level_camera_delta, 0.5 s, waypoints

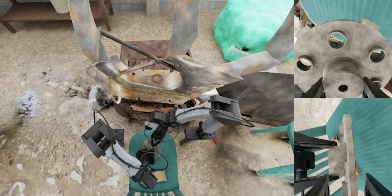R 39 809 107, -40 68 -62, 39 73 56, 40. L 12 822 66, 35 75 56, -91 41 3, 42. Camera 1362, -1 89 46, 100 1 0

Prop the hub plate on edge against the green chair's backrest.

R502503499500500500460 L502498499500500499458
